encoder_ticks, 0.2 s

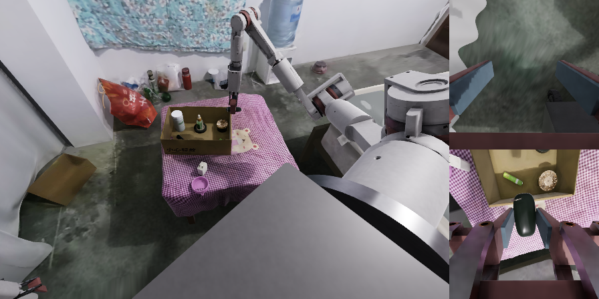R joints 150 -49 -111 -77 50 125 -31, 565 -510 207, 1 0 -100, 64 -76 1, 30. L joints -100 -85 105 -96 -8 103 -16, 536 386 -43, 2 -2 -100, -1 -100 2, 78. Torso joints 291. Base. Head -42 51. Camera 99 -38 781, 45 -41 -79, -67 -74 0
3753,1487,781,1166,2616,3473,1695,30,914,1075,3248,958,1959,3215,1866,78,291,0,0,2048,1571,2630

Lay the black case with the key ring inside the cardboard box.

3771,1471,778,1176,2610,3482,1707,18,914,1075,3248,958,1959,3215,1866,78,291,0,0,2049,1572,2629
